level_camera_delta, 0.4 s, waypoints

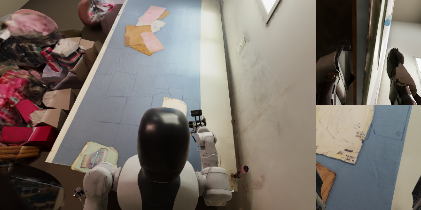R 260 1068 562, -9 55 83, 99 -3 12, 120. L -435 1239 222, -15 23 96, -3 -97 22, 44. Camera 1241, 0 84 54, 100 0 0

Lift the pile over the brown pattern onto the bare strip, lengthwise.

R510467504501500500500 L501487503511501502456
